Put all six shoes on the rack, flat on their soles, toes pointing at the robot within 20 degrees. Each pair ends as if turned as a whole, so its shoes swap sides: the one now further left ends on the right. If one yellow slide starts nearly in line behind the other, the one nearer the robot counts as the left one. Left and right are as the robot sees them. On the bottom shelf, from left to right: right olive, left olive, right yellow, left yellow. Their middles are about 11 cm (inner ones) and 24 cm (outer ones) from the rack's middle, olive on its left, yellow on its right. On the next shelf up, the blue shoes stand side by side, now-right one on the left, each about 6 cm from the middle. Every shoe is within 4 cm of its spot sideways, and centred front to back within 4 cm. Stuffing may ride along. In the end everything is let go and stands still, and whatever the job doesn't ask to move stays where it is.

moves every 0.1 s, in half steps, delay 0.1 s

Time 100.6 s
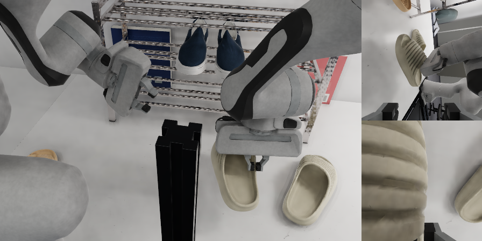C541 R547650381500594466600500502006e576515322 L484619406580541455536409481048e439514344

R493434519503442493494
R493434521503442493494
R495434521503442491494
R495432521503442491494
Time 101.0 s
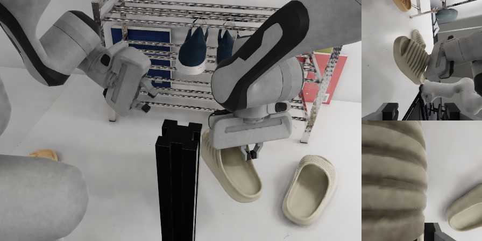C541 R544645386510594468595501531006e575515321 L484619406580541455536409481048e439514344

R495432521503442491494
R496432523503442491494
R496432523505442491494
R494430525505442491494
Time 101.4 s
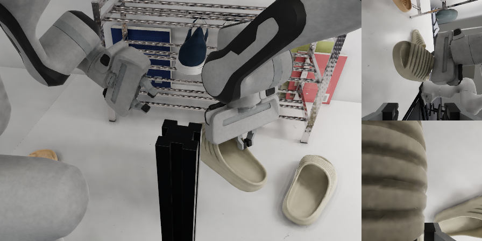C541 R541639390518594472582502557006e574515321 L484619406580541455536409481048e439514344

R492430528505442491494
R490428528504442489494
R489426530506444489494
R485426533506444489494
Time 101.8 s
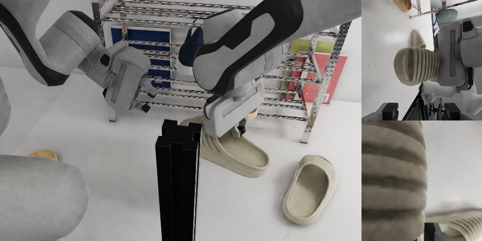C541 R537633396524595479562501579006e574515321 L484619406580541455536409481048e439514344

R484426535507444491494
R485430533507448491494
R489436530506454489494
R494442525506462489494
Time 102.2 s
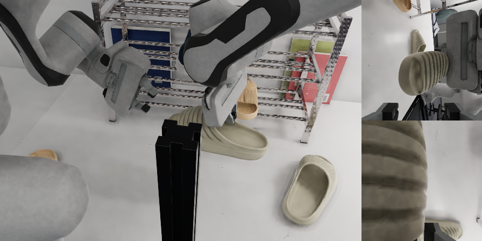C541 R532627402528595488538500592006e573515320 L484619406580541455536409481048e439514344

R501452516504472489494
R502456512504478489494
R504460512504482489494
R504460512506482489494
